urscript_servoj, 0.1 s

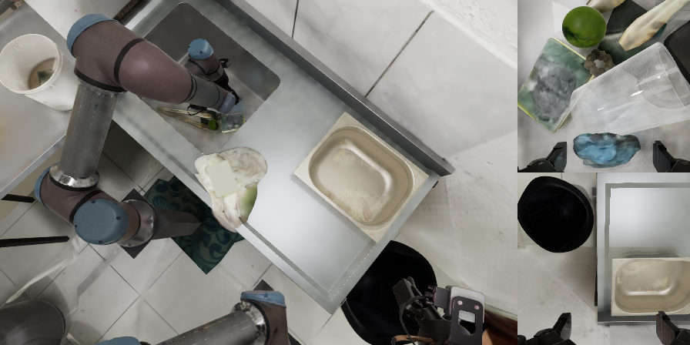R joints 46 -126 111 -94 -71 -40, 373 -345 1300, 45 1 -89, 0 100 1, 88. L joints 98 -32 101 -160 -107 13, 593 432 666, 7 -28 -96, 9 96 -28, 88. Camera 264 -24 1893, 13 12 -98, 66 -75 0
servoj([0.8009, -2.1989, 1.9310, -1.6356, -1.2393, -0.7055]) # right
rq_move(0) # right
servoj([1.7108, -0.5620, 1.7657, -2.7943, -1.8613, 0.2340]) # left
rq_move(0) # left

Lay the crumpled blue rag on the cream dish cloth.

servoj([1.7040, -0.5278, 1.7531, -2.8163, -1.8626, 0.2265]) # left
